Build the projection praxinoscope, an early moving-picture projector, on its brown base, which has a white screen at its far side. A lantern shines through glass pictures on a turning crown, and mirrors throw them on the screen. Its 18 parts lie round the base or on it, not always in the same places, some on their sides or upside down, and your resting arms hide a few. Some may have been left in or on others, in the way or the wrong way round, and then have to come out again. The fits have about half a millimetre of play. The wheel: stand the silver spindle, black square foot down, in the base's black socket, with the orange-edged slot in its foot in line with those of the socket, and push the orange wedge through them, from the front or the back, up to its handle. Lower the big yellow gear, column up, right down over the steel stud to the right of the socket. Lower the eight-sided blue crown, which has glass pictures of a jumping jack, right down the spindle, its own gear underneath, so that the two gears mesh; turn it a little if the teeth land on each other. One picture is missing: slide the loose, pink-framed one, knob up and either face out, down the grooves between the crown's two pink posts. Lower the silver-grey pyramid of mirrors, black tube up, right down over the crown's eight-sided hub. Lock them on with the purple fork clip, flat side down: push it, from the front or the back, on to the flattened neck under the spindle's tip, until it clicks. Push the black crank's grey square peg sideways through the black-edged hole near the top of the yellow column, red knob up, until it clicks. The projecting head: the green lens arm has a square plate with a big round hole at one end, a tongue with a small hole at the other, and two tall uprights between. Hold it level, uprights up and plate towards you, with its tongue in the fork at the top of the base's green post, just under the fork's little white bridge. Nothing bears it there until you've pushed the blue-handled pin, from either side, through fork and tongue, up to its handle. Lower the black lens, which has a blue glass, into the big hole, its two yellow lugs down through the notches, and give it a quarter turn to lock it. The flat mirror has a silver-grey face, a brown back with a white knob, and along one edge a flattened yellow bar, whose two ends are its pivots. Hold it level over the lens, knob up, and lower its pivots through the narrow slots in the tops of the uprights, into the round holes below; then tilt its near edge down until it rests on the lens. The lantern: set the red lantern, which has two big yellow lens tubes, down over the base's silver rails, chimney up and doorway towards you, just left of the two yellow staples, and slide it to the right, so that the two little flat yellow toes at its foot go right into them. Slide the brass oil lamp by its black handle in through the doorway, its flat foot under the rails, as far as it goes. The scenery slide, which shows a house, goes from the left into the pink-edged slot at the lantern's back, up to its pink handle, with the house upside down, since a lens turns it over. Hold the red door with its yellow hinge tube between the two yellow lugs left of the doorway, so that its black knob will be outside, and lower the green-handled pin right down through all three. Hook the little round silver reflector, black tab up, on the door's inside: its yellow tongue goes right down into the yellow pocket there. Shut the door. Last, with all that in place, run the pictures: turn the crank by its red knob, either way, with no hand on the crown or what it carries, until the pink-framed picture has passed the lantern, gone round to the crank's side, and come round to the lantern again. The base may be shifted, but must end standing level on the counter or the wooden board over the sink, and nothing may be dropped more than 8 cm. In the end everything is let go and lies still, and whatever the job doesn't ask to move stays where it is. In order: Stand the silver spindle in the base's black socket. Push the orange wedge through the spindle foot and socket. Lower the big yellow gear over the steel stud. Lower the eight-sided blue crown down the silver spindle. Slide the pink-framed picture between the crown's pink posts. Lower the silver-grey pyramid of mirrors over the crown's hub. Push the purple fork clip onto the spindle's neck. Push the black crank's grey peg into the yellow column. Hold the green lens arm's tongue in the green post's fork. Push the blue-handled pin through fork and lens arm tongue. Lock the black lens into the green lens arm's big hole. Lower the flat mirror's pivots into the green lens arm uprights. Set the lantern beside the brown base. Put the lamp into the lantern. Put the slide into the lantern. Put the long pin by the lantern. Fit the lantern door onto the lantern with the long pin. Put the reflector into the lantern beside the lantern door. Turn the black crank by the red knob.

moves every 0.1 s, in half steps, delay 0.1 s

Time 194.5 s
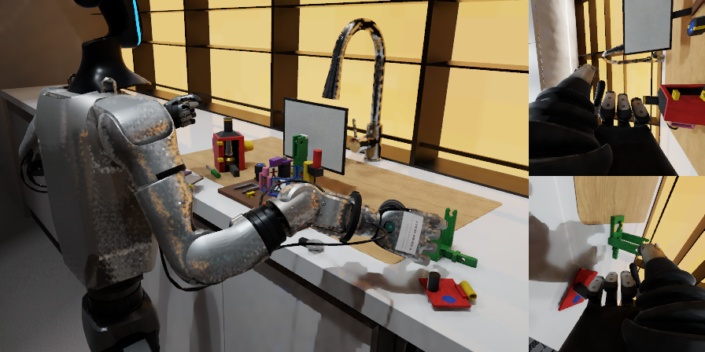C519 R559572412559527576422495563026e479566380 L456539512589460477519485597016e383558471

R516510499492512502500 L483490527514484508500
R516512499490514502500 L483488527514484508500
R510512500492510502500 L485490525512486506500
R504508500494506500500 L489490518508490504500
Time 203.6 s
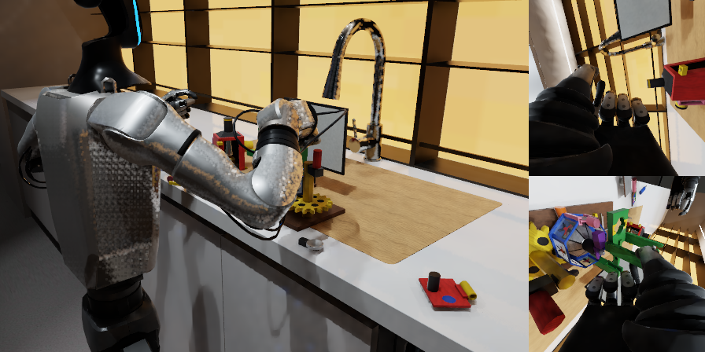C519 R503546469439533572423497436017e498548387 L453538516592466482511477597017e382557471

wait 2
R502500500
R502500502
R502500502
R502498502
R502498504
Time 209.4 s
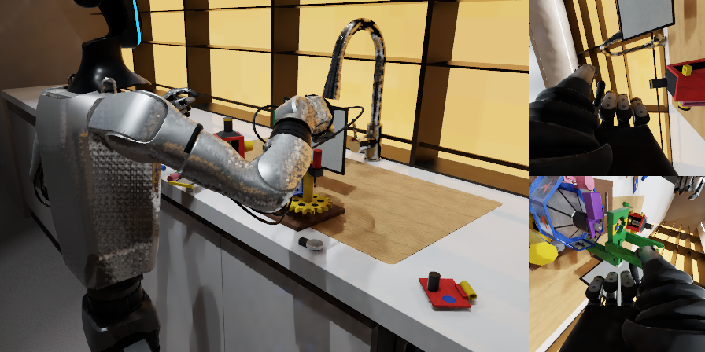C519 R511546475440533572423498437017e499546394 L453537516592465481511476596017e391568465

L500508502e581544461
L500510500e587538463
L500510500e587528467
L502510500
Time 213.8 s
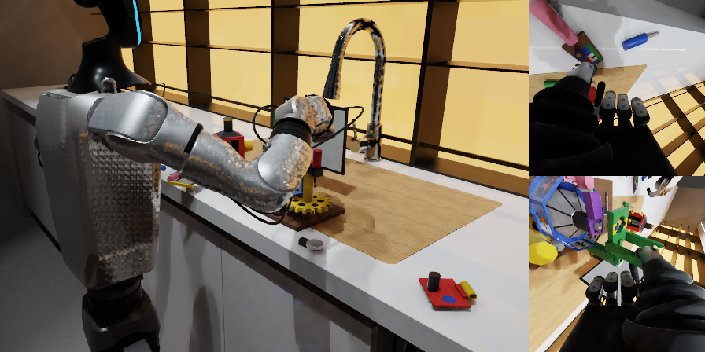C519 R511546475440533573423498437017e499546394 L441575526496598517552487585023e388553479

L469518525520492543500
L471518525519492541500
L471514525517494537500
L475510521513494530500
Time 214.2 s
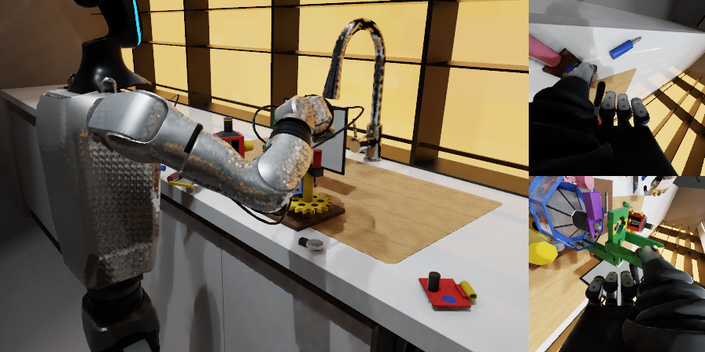C519 R511546475440533573423498437017e499546394 L438580528472593525553493585023e391553481

L477506519511494524500
L481502521511494520500
L481502519511496518500
L483502519511496516500
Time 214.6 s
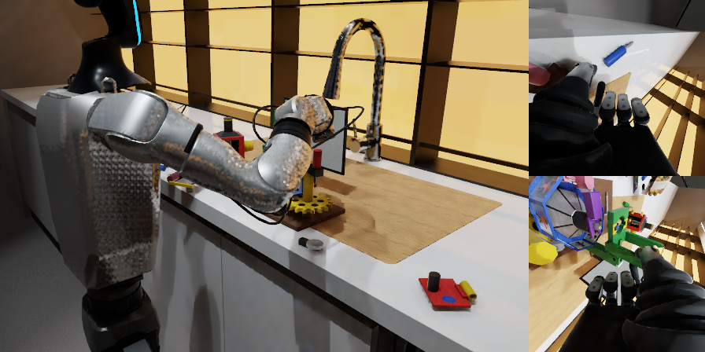C519 R511546475440533573423498437017e499546394 L435583530457586529553498585023e393553481

L483502519511496516500
L487498516508494512500
L488494514506496508500
L492490512504496502500
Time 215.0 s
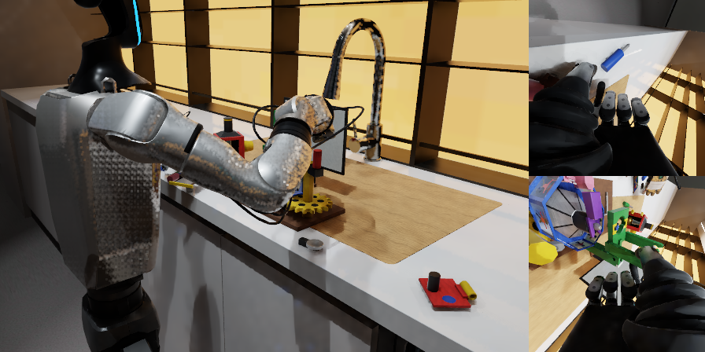C519 R511546475440533573423498437017e499546394 L434585531451582531553500585023e394554482

L492488510
L492488512506496500500
L492488512506496500500
L494488510
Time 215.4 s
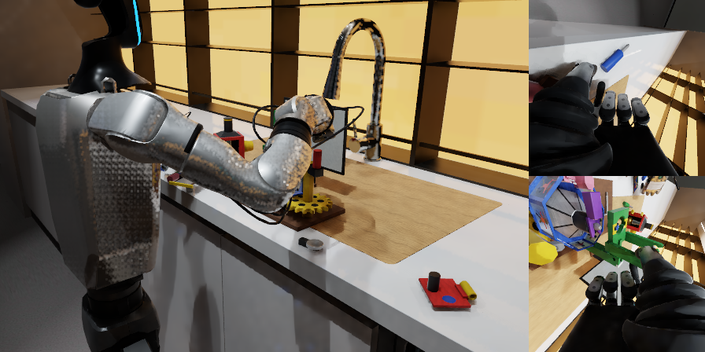C519 R511546475440533573423498437017e499546394 L433585531450581531552500585023e394554482

L498492506
L498496504
hold
hold
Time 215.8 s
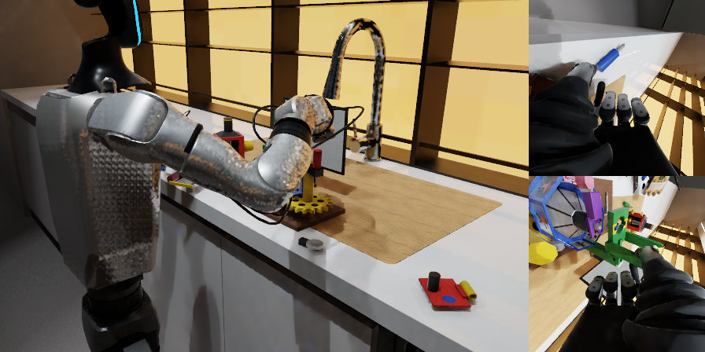C519 R511546475440533573423498437017e499546394 L433584532450580532551498586023e394554482

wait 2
L488504506
L478508513
L478510511498500498500
L482510511
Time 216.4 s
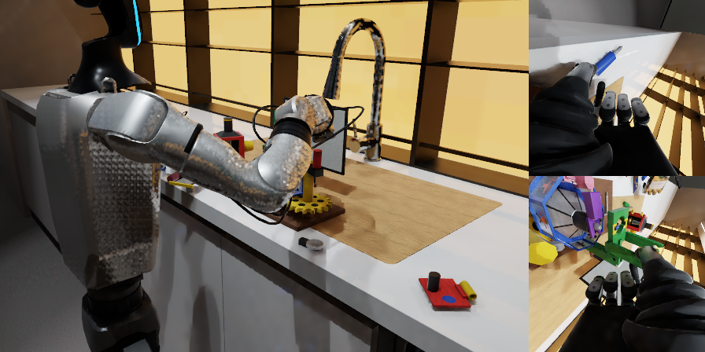C519 R511546475440533573423498437017e499546394 L431584534449580533552498586023e392553481

L484510511
L486510508
L488508506
L488508506
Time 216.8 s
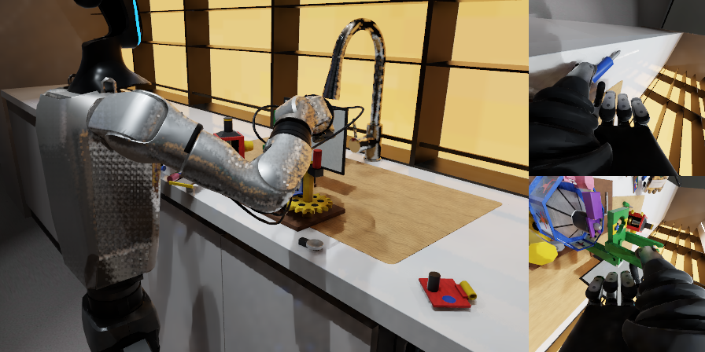C519 R511546475440533573423498437017e499546394 L428586536450581532551497586023e391553481

L488508504
L488508504
L488508504
L490508504
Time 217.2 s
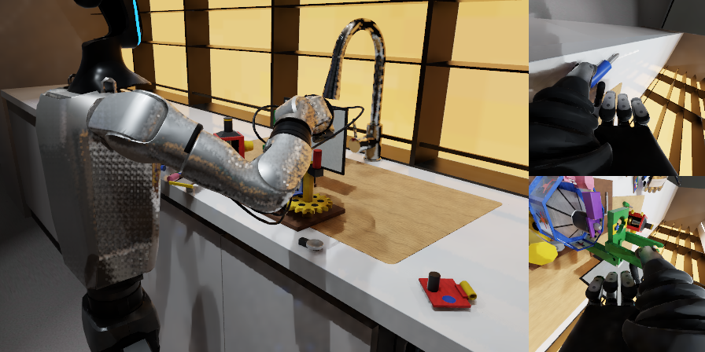C519 R511546475440533573423498437017e499546394 L426586537451581532551497586023e390553481

L492506502
L496504500
L496504498
L498504498498500500475
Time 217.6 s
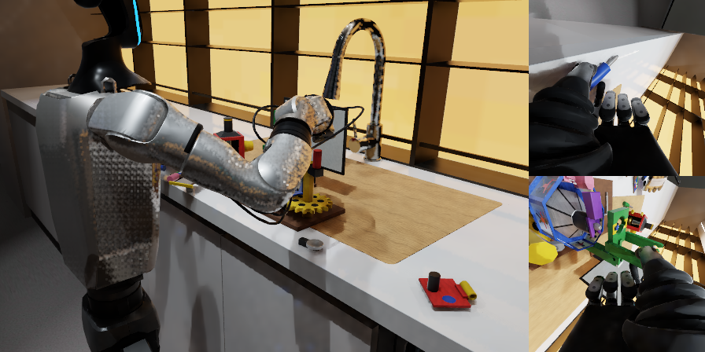C519 R511546475440533573423498437017e499546394 L426587537451581532551497586023e390553480

L498504498498500500475
L498502500498500500490
L498502500498500500490
L498502500500500500490
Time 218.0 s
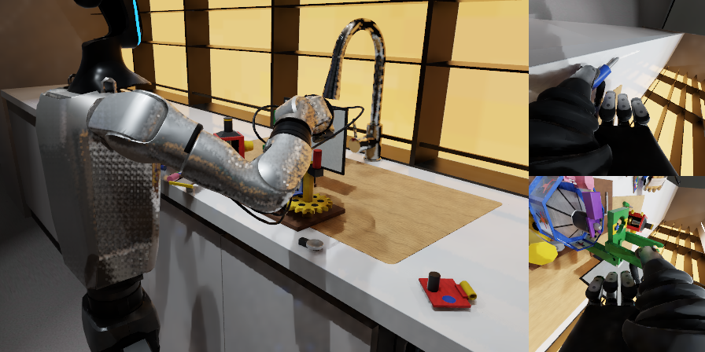C519 R511546475440533573423498437017e499546394 L425587537451581532552498586013e390552480

hold
hold
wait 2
Le504526486
Le511550472
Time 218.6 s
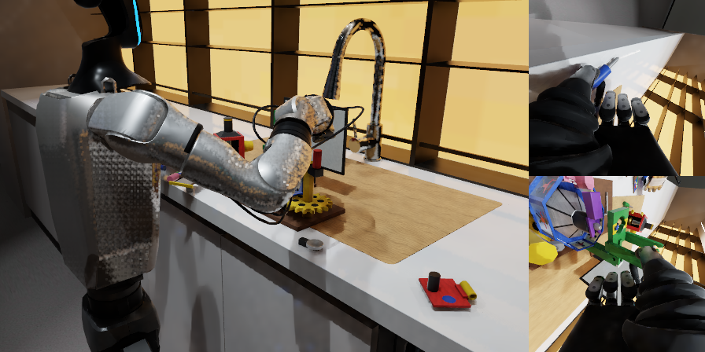C519 R511546475440533573423498437017e499546394 L425587537451581532551497586013e390553480

Le519560465
hold
L494500500
L496504496
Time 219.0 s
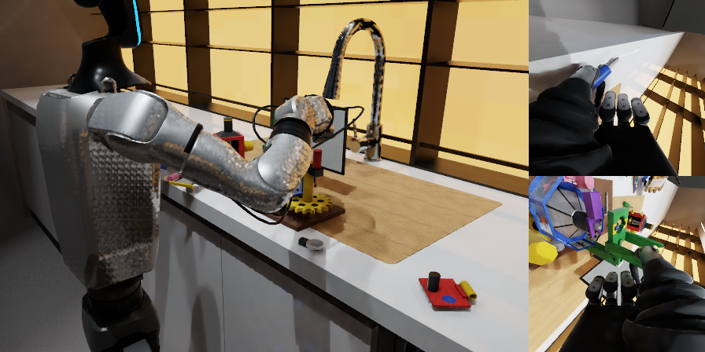C519 R511546475440533573423498437017e499546394 L426587538451581533552497585013e392560476

L496502498
hold
hold
hold
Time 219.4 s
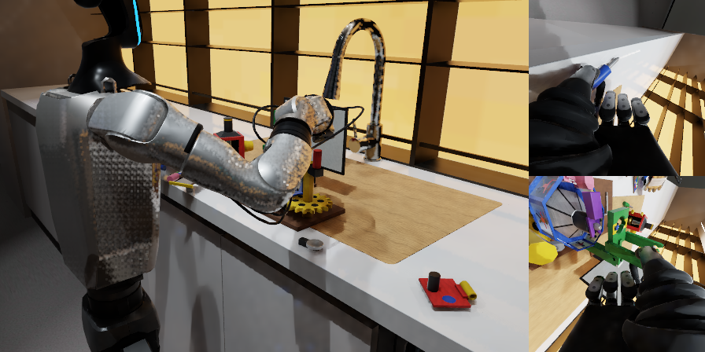C519 R511546475440533573423498437017e499546394 L425587537451581532552498586013e392561475

hold
hold
hold
L502478500
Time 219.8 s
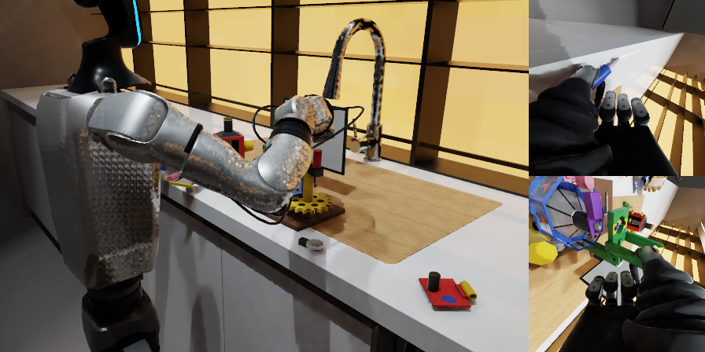C519 R511546475440533573423498437017e499546394 L425587537451581532552498586013e392561475

L500456500
L498450502494510500490
L496454504488520502490
L490464506484526505490
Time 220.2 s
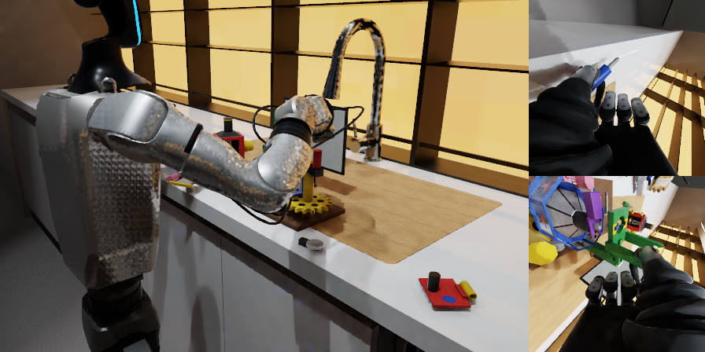C519 R511546475440533573423498437017e499546394 L424581538450580533554500584013e390557477

L492468506482530505490
L490472508484528503490
L490474508484526503490
L494484504488516498490
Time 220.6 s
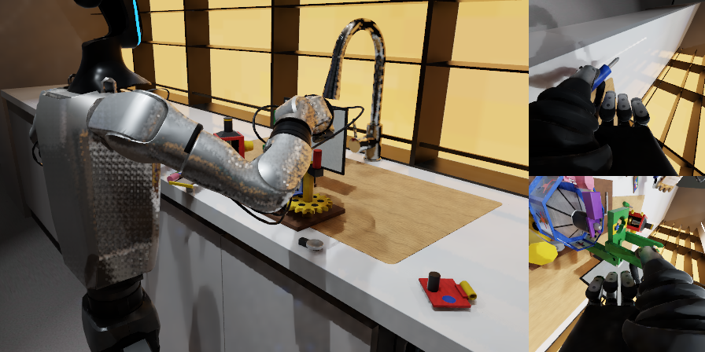C519 R511546475440533573423498437017e499546394 L422575539452581534568510573013e385549479

L498492502494508498490
hold
L498496504
L498494504
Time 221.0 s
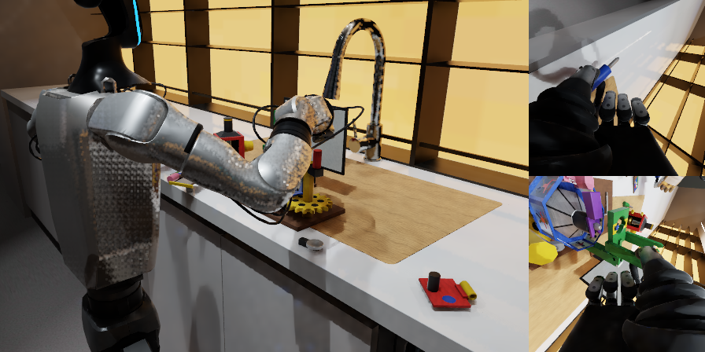C519 R511546475440533573423498437017e499546394 L421574539453582534572513568013e384546480

L498494504
L498496502
hold
hold
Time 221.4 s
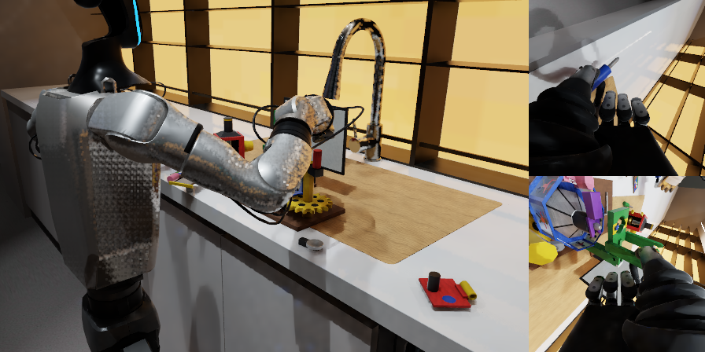C519 R511546475440533573423498437017e499546394 L421573539454582534571512569013e384546480

hold
hold
Le514528498
Le530552495
L496498502e538558495
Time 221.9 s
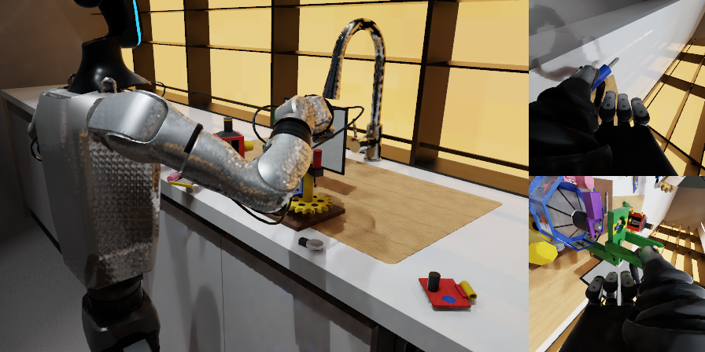C519 R511546475440533573423498437017e499546394 L422573539456583533572511568013e385548480

L492498502
L496504500
L500506498
L504506496
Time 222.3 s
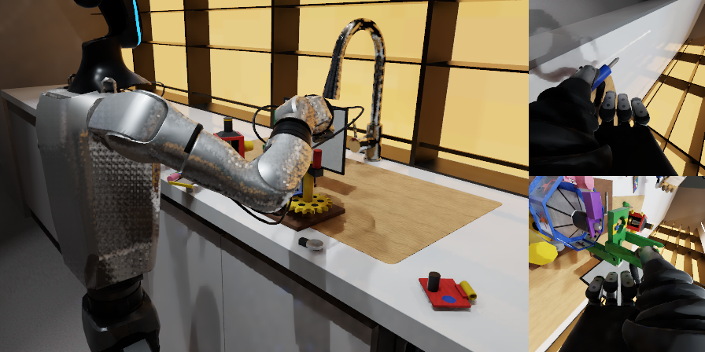C519 R511546475440533573423498437017e499546394 L421573540454582534572512569013e388553479

hold
hold
hold
hold
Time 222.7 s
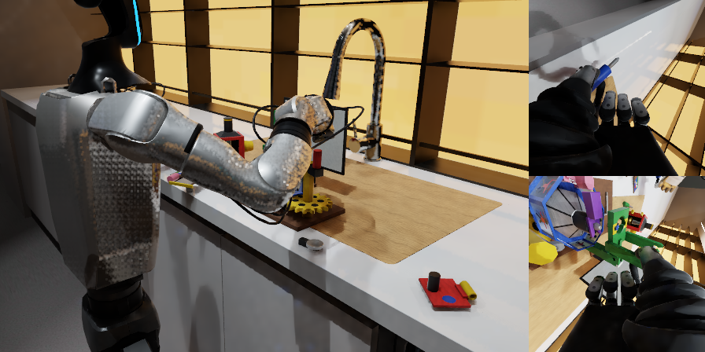C519 R511546475440533573423498437017e499546394 L421573539454582534572512569013e389554479

hold
hold
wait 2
L513506484494504498490
L527510467488508496490
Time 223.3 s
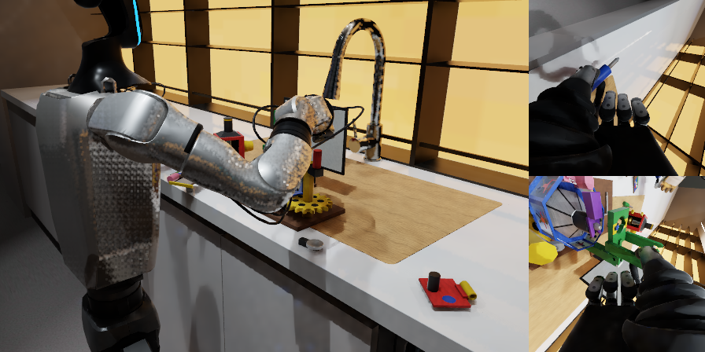C519 R511546475440533573423498437017e499546394 L422573539454582534572512569013e389555479

L536512449482514495490
L538512445482518495490
L532512447482518495490
L525510457486514494490
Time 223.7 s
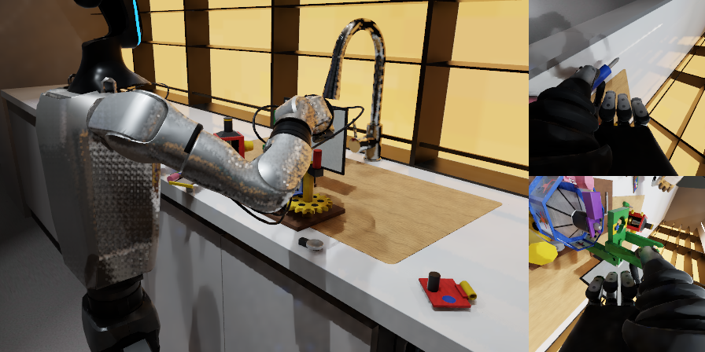C519 R511546475440533573423498437017e499546394 L427575530459586529578517561013e390556478

L521510465488510496490
L517510471488508496490
L513512474490508498490
L511510478490508498490
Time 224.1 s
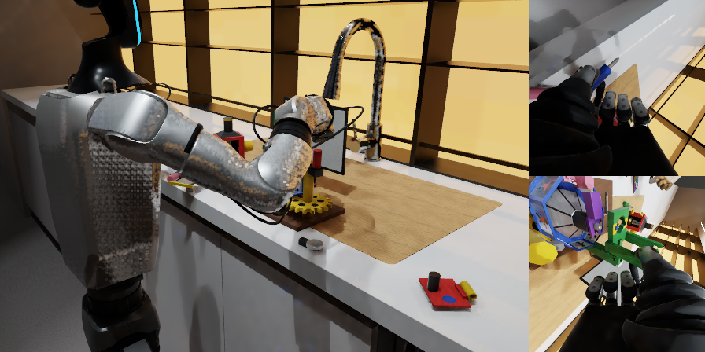C519 R511546475440533573423498437017e499546394 L430576526461588526580518557013e390557477

L509510480492508498490
L509510480492508498490
L509508480492506498490
L509508482492506498490
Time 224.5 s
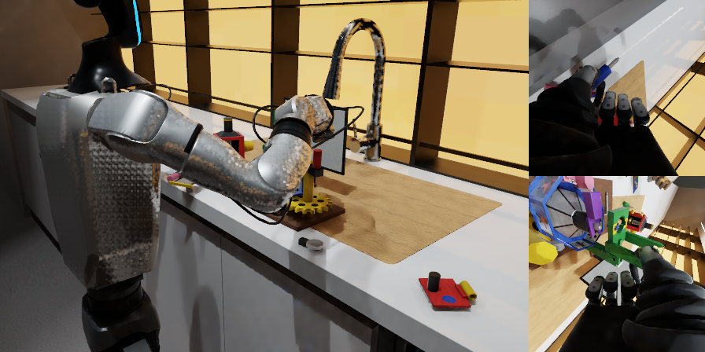C519 R511546475440533573423498437017e499546394 L431577523463590524583519553013e389557477

L506508488494504498490
L504508492
L502506494
L502506494
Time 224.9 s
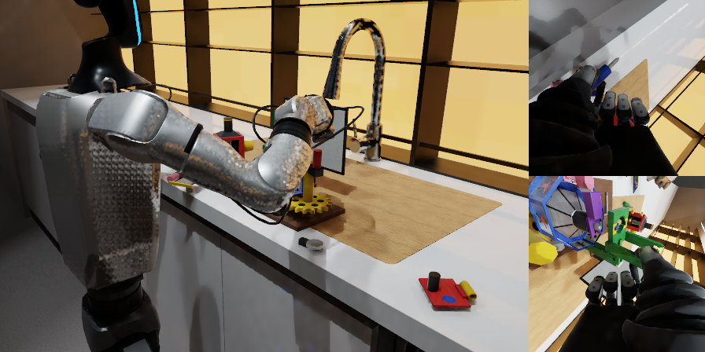C519 R511546475440533573423498437017e499546394 L432577522464590523583520551013e389558477

L502504494
L502504496
L504502496
L502502498
hold
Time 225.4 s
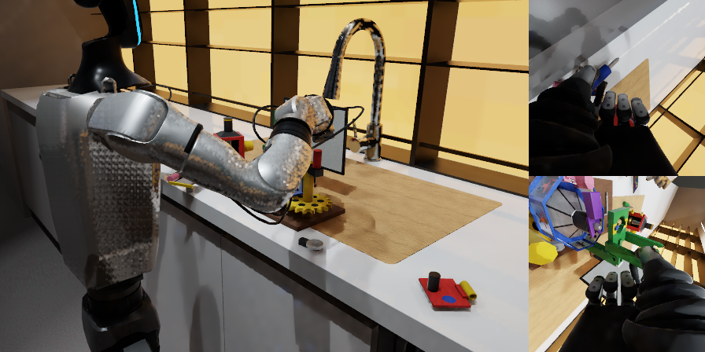C519 R511546475440533573423498437017e499546394 L432577521465591523584520551013e389558476

hold
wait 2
Le482476505
Le466452509
Le464442509
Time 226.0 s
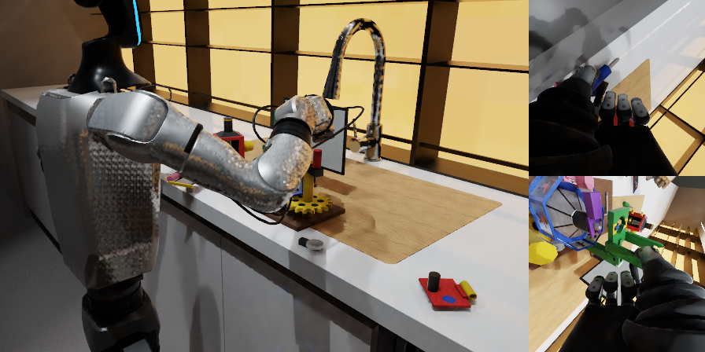C519 R511546475440533573423498437017e499546394 L431578521463590523583522551013e387555477

L506500500
hold
hold
L496498502
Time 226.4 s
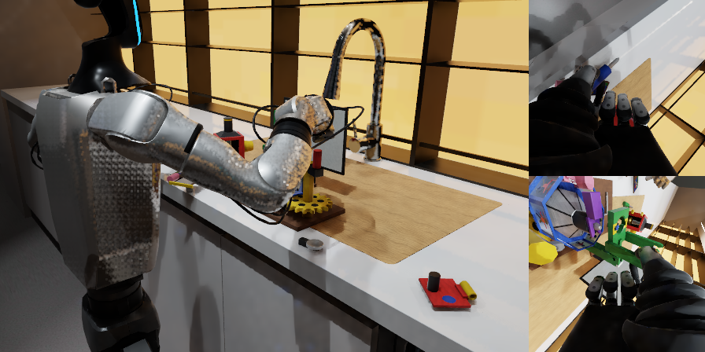C519 R511546475440533573423498437017e499546394 L432578521465591522584520550013e384551478

hold
hold
hold
hold
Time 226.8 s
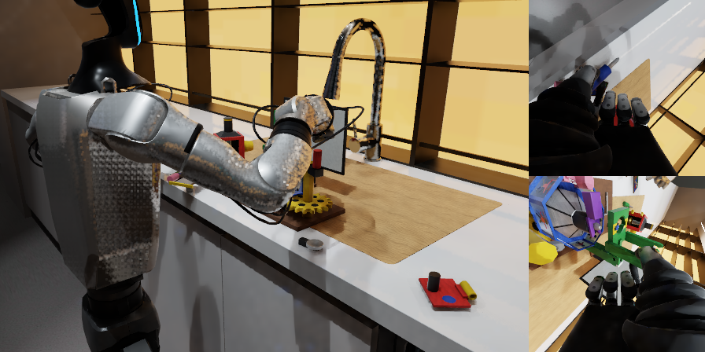C519 R511546475440533573423498437017e499546394 L432578521465591522584520551013e384550478

hold
hold
L512478500508492504490
L526454497516486507490
L534434495524480511490
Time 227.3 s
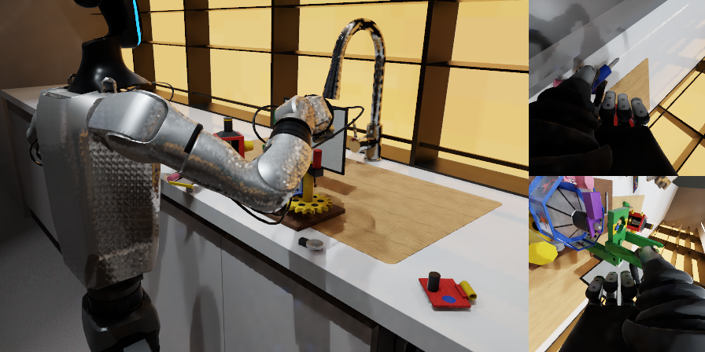C519 R511546475440533573423498437017e499546394 L434575521464590524583519553013e385550479

L534432493524478513490
L518458495516484509490
L502488496506490506490
L494506498500496504490
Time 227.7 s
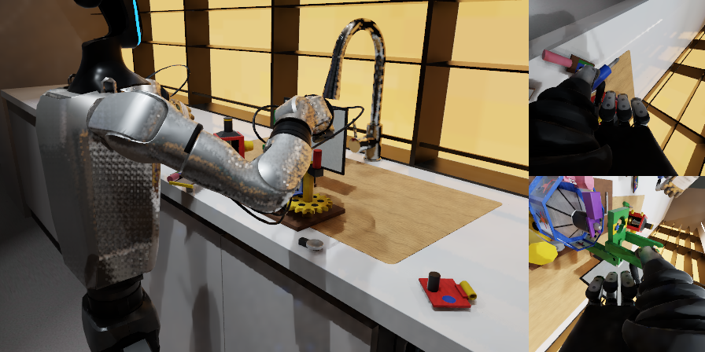C519 R511546475440533573423498437017e499546394 L440565520457585531577516562013e392549484

hold
hold
hold
hold
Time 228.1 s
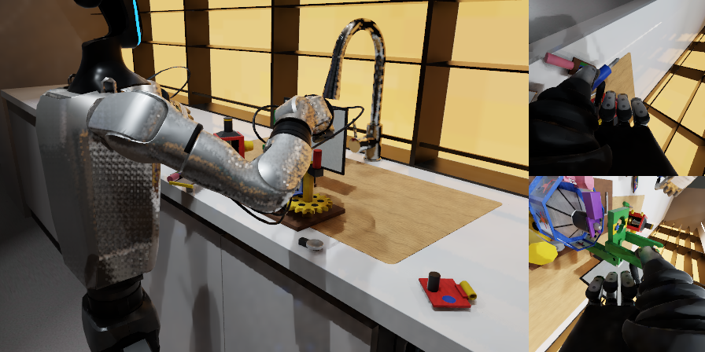C519 R511546475440533573423498437017e499546394 L439565520456585530576517563013e392549484

hold
hold
hold
Le516526495
Le534548489
